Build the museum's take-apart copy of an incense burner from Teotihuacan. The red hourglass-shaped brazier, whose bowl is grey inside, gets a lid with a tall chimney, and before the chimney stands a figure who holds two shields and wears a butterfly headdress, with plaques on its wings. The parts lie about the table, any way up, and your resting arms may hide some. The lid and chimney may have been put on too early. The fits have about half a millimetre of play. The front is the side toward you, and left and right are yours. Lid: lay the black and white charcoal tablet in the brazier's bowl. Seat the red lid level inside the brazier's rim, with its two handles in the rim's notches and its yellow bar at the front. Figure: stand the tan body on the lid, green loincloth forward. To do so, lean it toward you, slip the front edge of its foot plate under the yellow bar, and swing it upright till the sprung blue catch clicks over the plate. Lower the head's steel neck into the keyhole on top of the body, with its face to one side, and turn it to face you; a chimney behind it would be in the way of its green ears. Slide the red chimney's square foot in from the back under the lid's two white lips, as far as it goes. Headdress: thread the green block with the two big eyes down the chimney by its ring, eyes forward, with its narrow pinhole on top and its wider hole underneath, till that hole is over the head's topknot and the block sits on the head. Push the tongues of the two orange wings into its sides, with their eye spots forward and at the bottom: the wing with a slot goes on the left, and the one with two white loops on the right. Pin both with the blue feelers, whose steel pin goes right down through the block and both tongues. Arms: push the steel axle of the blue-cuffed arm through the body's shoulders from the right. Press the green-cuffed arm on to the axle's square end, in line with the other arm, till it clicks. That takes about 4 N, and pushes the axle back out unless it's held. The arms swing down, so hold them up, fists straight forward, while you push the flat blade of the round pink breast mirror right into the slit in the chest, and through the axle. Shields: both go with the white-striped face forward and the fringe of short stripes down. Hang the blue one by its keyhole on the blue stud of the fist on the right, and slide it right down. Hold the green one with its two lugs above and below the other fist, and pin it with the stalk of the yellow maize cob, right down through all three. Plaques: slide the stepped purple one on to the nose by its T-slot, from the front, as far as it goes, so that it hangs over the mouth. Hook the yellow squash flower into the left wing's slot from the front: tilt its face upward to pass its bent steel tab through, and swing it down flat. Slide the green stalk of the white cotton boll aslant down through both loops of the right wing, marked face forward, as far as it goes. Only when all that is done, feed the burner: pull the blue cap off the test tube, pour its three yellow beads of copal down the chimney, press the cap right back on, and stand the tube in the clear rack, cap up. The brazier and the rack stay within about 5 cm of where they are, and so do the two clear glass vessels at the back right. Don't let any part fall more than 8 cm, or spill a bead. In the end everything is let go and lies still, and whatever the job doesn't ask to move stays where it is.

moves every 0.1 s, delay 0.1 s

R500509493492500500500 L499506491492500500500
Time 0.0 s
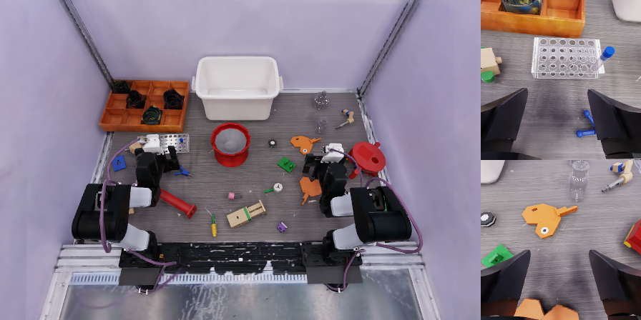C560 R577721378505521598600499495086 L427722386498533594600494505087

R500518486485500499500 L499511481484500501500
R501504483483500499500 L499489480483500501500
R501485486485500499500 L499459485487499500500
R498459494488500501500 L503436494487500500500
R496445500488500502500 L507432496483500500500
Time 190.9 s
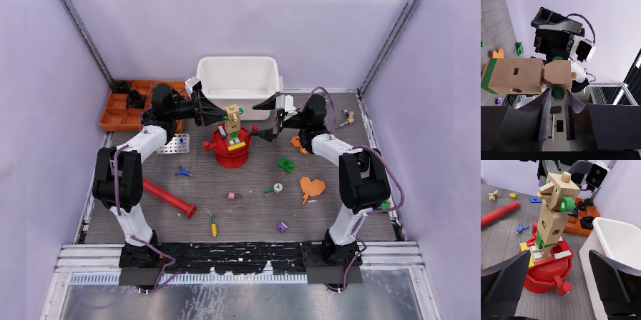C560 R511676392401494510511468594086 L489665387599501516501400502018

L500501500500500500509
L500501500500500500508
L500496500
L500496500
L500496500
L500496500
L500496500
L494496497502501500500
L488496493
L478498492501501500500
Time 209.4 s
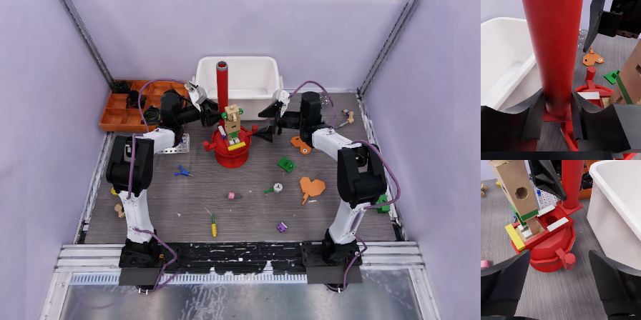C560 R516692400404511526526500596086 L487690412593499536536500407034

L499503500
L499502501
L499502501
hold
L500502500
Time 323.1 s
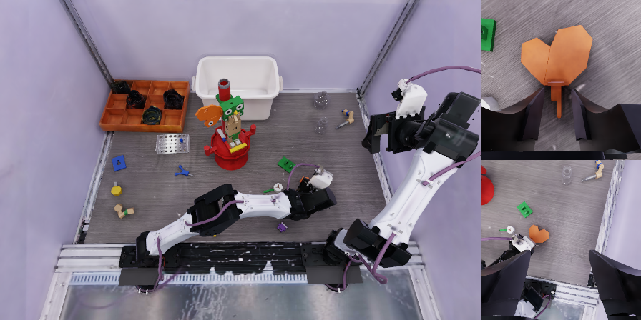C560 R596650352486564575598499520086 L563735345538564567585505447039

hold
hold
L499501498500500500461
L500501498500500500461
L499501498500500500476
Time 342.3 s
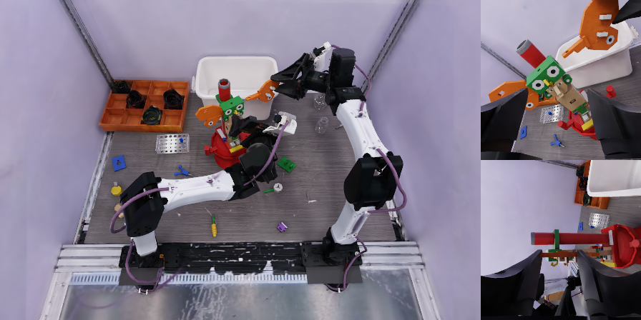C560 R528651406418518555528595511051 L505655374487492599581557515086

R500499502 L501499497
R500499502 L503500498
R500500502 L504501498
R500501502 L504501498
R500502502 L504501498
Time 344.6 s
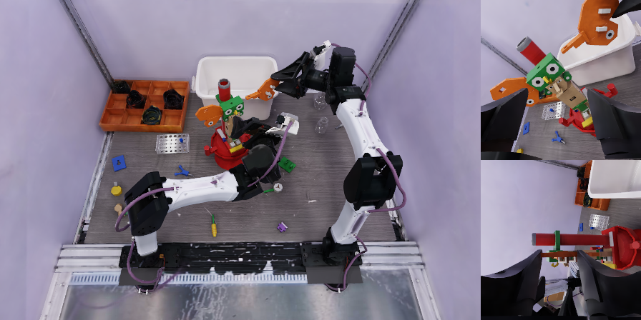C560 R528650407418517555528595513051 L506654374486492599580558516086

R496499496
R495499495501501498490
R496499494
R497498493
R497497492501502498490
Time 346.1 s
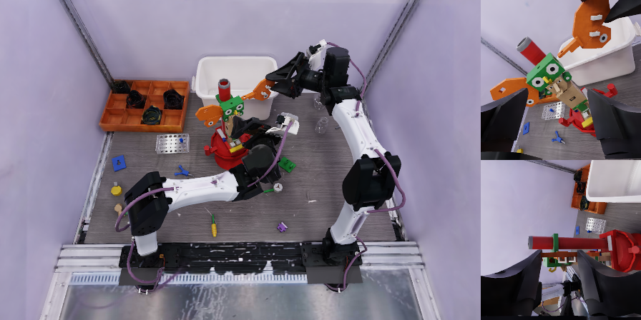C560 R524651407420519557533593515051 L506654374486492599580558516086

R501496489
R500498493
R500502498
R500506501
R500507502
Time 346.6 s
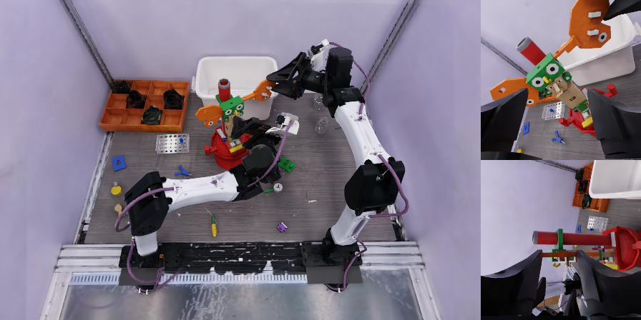C560 R525648404420519558533593515051 L506654374486492599580558516086

R500504502
R500502502
R500502502
R500501502
R500501502
R500501502
R500501502
R499502502
R498502501
R499502501
R498502501
R499502501
R499502501
R498502501
R497502500
R497502500
R497502499
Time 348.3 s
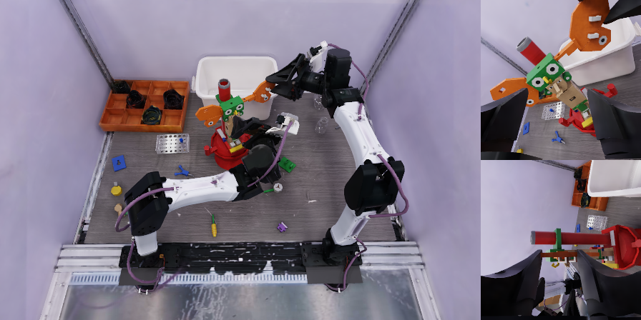C560 R524649403420520557533593514051 L506654374486492599580558516086

hold
hold
R500497500
R500496500
R500497500
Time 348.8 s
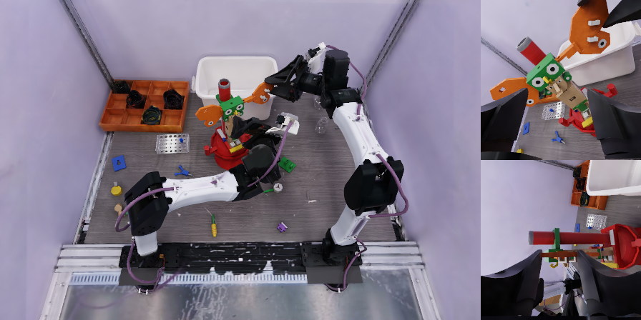C560 R523650403420520557533593513051 L506654374486492599580558516086

R500497500
R500498500
R500498500
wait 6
R498498499
R495497498
R493497497501500499490
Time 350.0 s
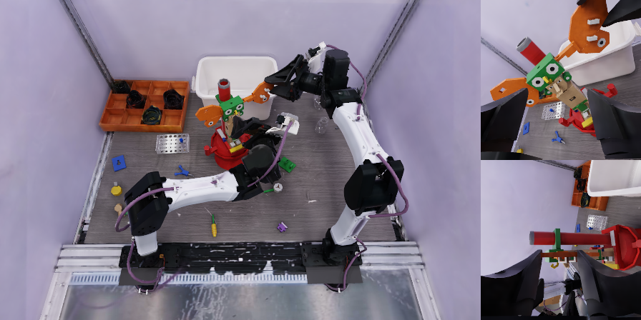C560 R523650403420520557533593513051 L506654374486492599580558516086

R492496497
R493496497
R494495497
R495495496
R495495496
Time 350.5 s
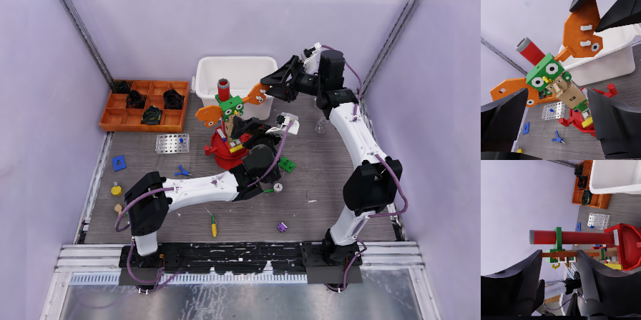C560 R519650402420520556533593514051 L506654374486492599580558516086

R495495495
R494495495
R493496494
R492495493
R490496493
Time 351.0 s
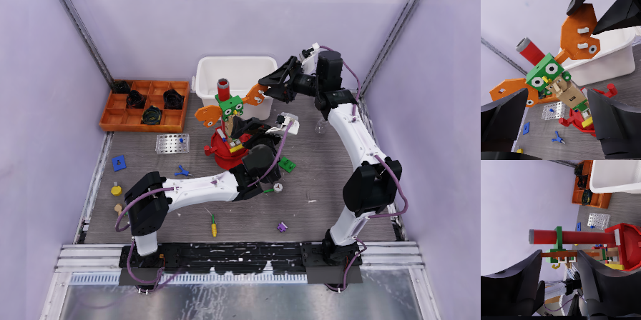C560 R518650402420520557534593514051 L506654374486492599580558516086

R488496492
R487497492
R487498491
R487499491
R487499491
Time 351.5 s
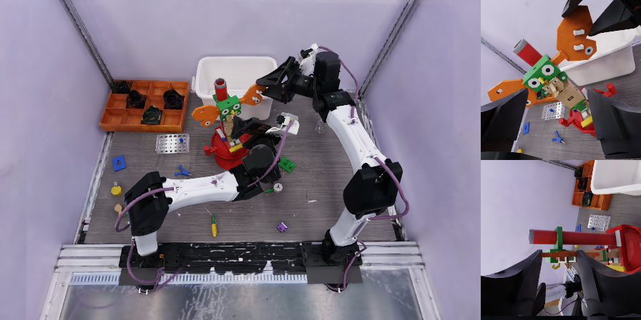C560 R517649401421520559534593514051 L506654374486492599580558516086

R488500491
R490500492
R491501492
R492501492
R492501492
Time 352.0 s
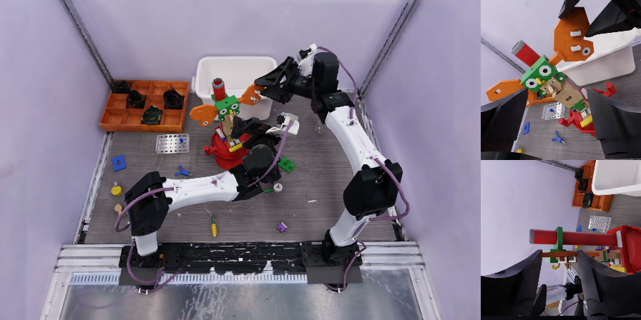C560 R516649401422520559534593514051 L506654374486492599580558516086

R492501492
R493501493499497500490
R496502494499497500490
R499503497
R500504498
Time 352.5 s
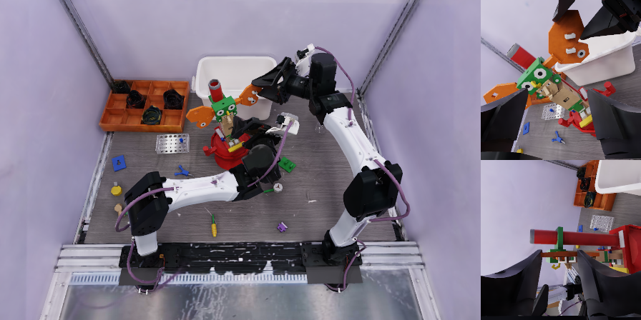C560 R513648400421519559534593516051 L506654374486492599580558516086

R500504498
R500504498
R500504498
R501504499
R501503499
R501503500
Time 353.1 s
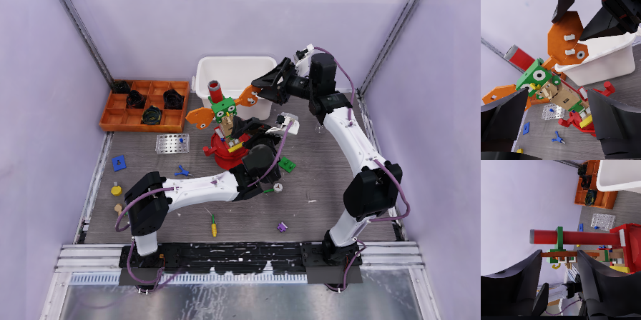C560 R513648399420519557533593516051 L506654374486492599580558516086

R502503501
R501503501
R501503501
R503503502
R505503503
R506503504
R506503504
R505502504
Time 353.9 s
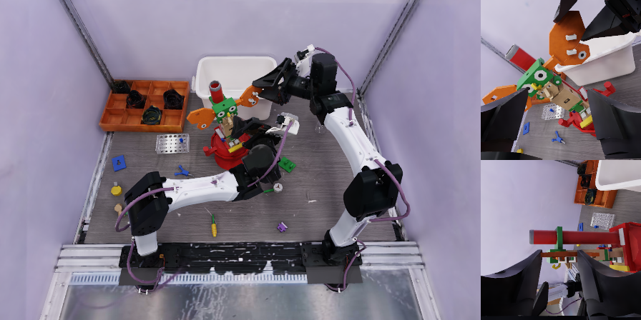C560 R514649399421519558534593515051 L506654374486492599580558516086

R504501504
R504501504
R504501504
R504500504
R503500504
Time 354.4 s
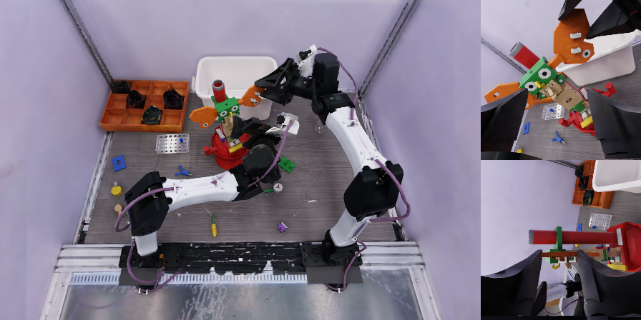C560 R516650400421520558534593514051 L506654374486492599580558516086

R503499504
R503499504
R503499505
R503498505
R502498504
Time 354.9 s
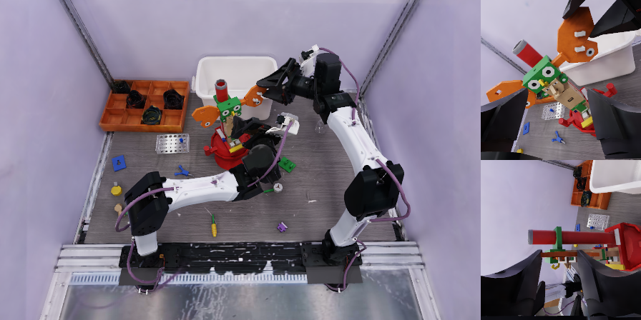C560 R518650400422521559535593514051 L506654374486492599580558516086

R501497504
R501497504
R501496504
R501496504
R501496504
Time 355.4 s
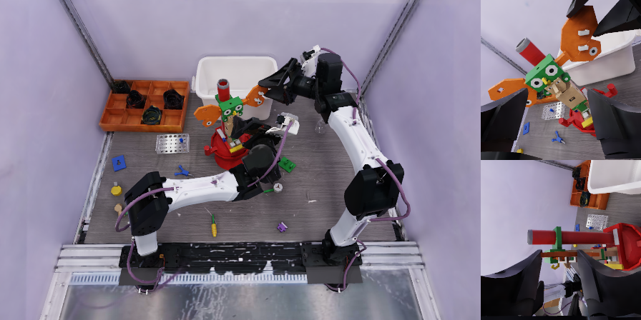C560 R519651401422521559535593513051 L506654374486492599580558516086

R502495504
R503495504
R503495505
R504495505
R505495506
R506495506
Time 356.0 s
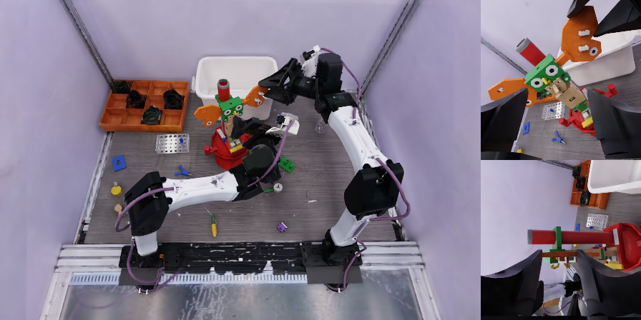C560 R519651401421521558535593513051 L506654374486492599580558516086

R506495506
R507495507
R506495507
R506495507
R505495506
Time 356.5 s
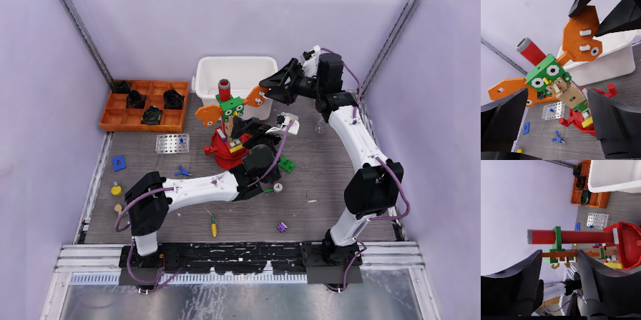C560 R519651401421521557534593513051 L506654374486492599580558516086

R505494506
R505495506
R505494507
R505494506
R503494504
R503494503503501500490
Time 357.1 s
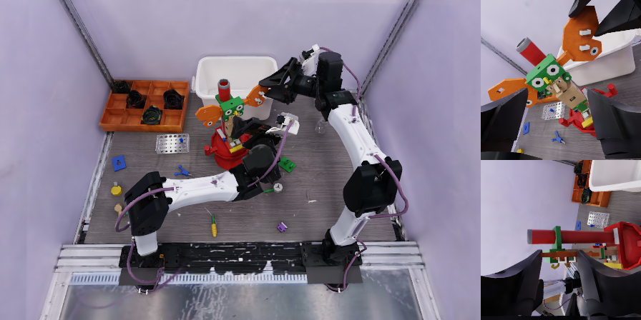C560 R519651402419521555533593514051 L506654374486492599580558516086

R503494502503502500490
R503494502503502500490
R503494502503502500490
R503495502502502500490
R502495502502502500490
R502495502
R502495502
R502495502
R502495502
R501495501
R501495501
R501495501
R500495501
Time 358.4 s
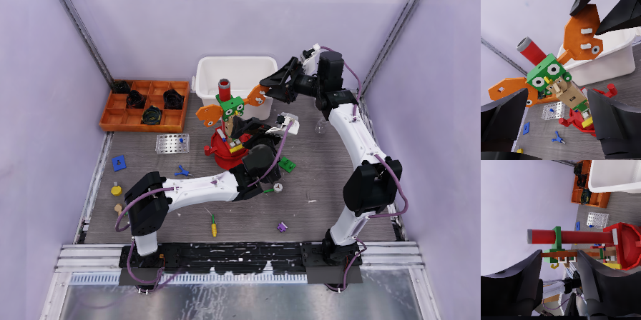C560 R520651402420521556534593514051 L506654374486492599580558516086

R500496500
R500497500
R500497499
R500497499
R500498499
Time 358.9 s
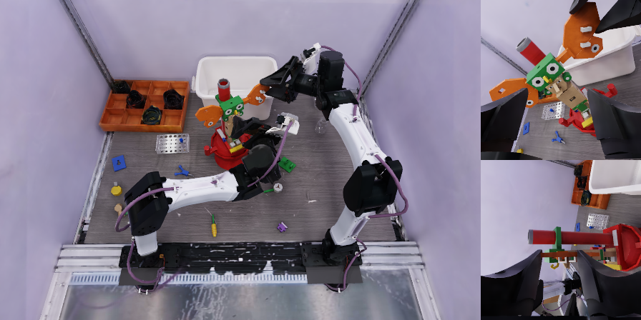C560 R520650402420520557534593515051 L506654374486492599580558516086

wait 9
R499500500
R498498499
R498496499
R498495500500499499490
R498495500
R498497500
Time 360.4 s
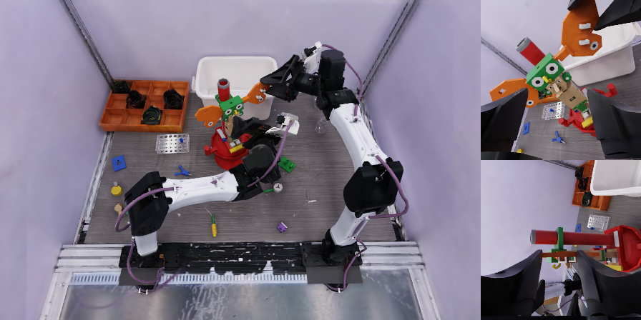C560 R520648402420519558534593517051 L506654374486492599580558516086

R497502500
R497501500
R498501500
R498501501
R498501501
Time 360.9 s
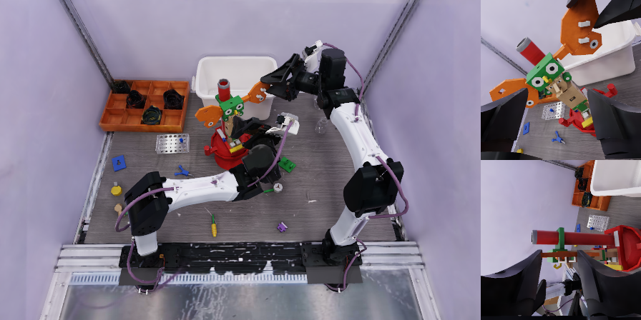C560 R520648402421520557535593515051 L506654374486492599580558516086

R498501501
R499501502
R499501501
hold
hold
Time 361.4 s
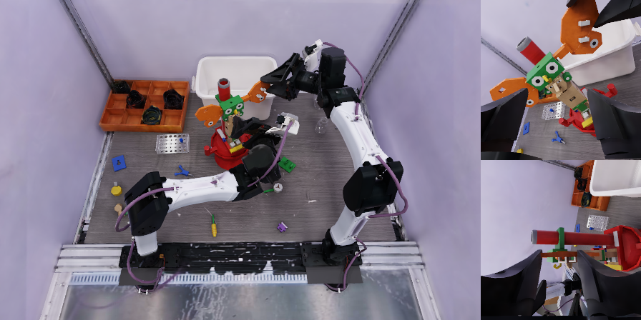C560 R520648402421520557535592515051 L506654374486492599580558516086

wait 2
R498501500499499501490
R497500500
R497500500498499500490
R496500500
R496500498
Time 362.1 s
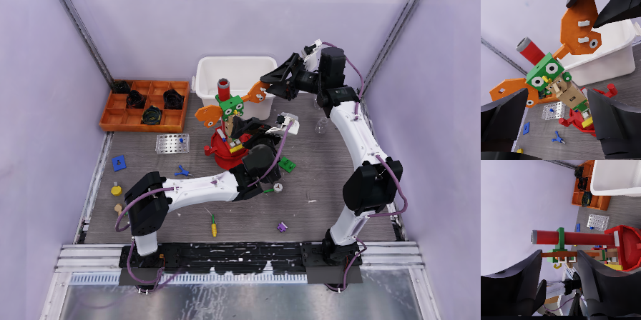C560 R520648403420521556534593515051 L506654374486492599580558516086

R495500497
R494500496
R493500496
R493500495
R492500495
R492500495
R493500495
R494500496
R494500496
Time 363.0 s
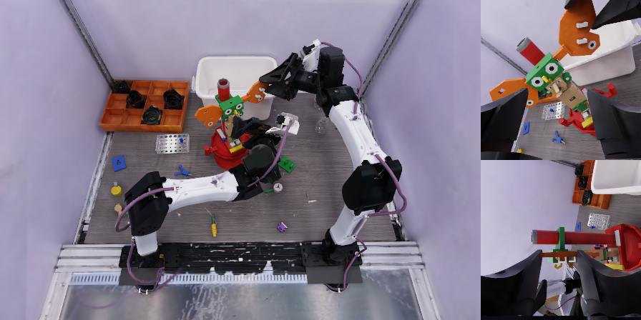C560 R519648402420521556534593515051 L506654374486492599580558516086

R494500497
R495500497
R498500498
hold
R502499499
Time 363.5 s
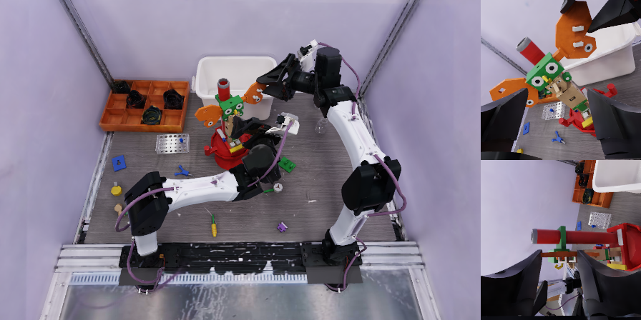C560 R517648402419521555534593515051 L506654374486492599580558516086

R502499499
R502499499
R501499498
R501499498
R501500498
hold
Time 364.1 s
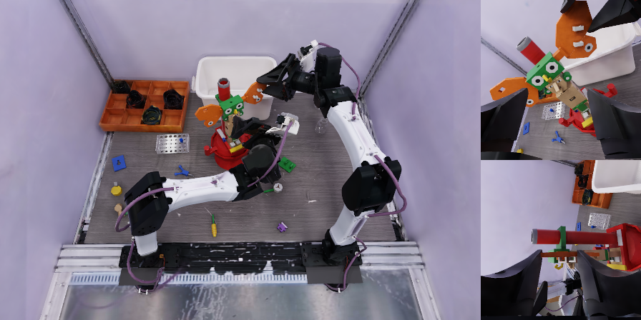C560 R517648402420521556535593514051 L506654374486492599580558516086

hold
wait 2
R499500499
R497500498
R496500497
R495500497
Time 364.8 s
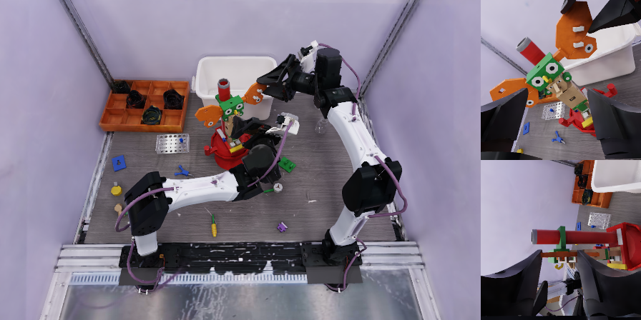C560 R517648401420522556535593514051 L506654374486492599580558516086

R494500497
R493500497
R492500497
R492500497
R492500497
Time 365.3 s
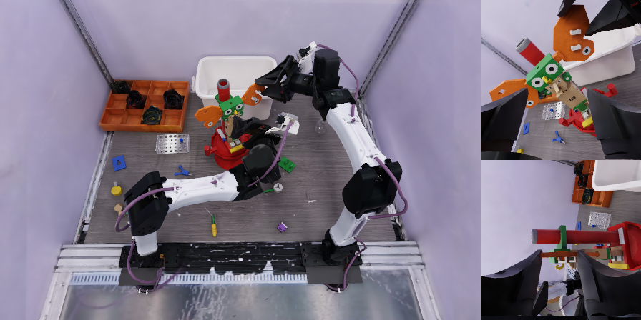C560 R516648400420522556535593514051 L506654374486492599580558516086

R492500497500500501490
R494500498
R495500499
R497499500
R497499500
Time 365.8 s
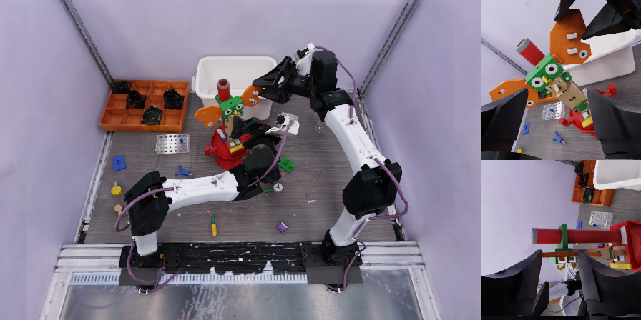C560 R514649399421522557535593513051 L506654374486492599580558516086

R498499500
R497499500
R498499500
R498500500
hold
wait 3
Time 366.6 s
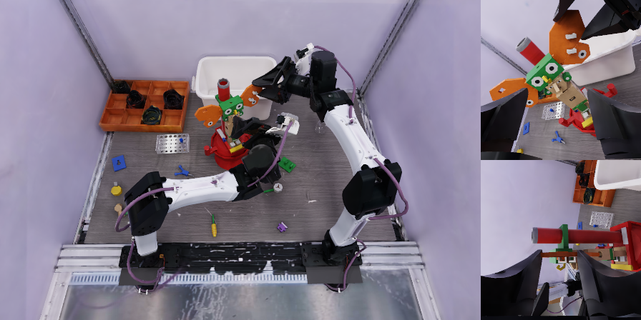C560 R514649399420521557535593514051 L506654374486492599580558516086

R500501501 L493497502499501503500
R501502501 L486494504498503506500
R501500500499500500514 L469484503497504507500
R501499500499500500509 L452474500497506506500
R501499500499500500508 L434467496497505503500
L426469491497506502500
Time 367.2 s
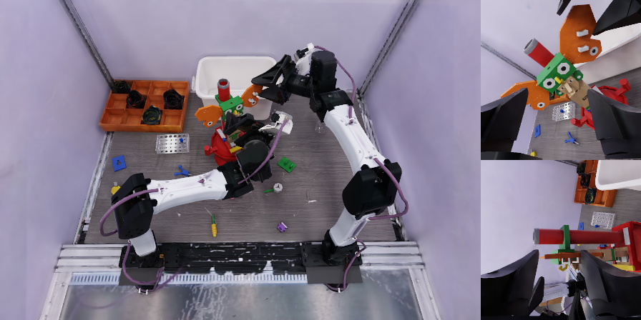C560 R514648400420520557533593513060 L495649374489494599575565512086

R506501495 L428484486495508503500
R511501490500498498500 L432500484493510505500
R519499484501497497500 L441521488487515505500
R527499480501497497500 L447536494482520504500
R524502480510498493495 L450552503473518498500
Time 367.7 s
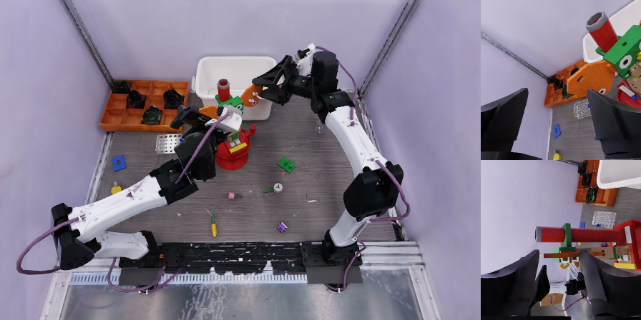C560 R515647397420520557533593514060 L464641370498500600576565502086

R520506483518499490495 L453565509466516494500
R499529481523497485500 L457575503458511485500
R482550481524495482500 L460576494453508478500
R471567477524494480500 L466560475455503467500
R466571473525493479500 L470547464459498460500
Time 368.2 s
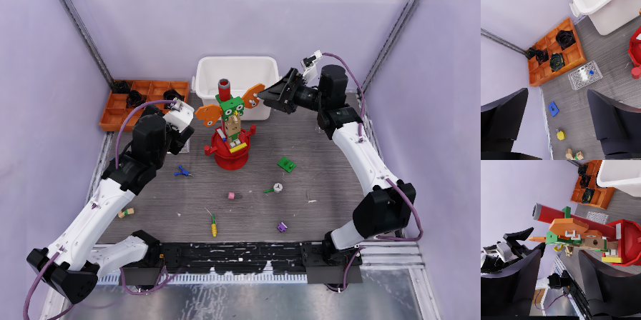C560 R514654385418516555541584535056 L438663373503542591583549475086

R473567471528494480500 L478533461467493461500
R480561470531495481500 L482523462473490463500
R484560470533495480500 L491509473483491472500
R485560471535495479500 L494501483491493480500
R479562476537494477500 L500497492496496487500
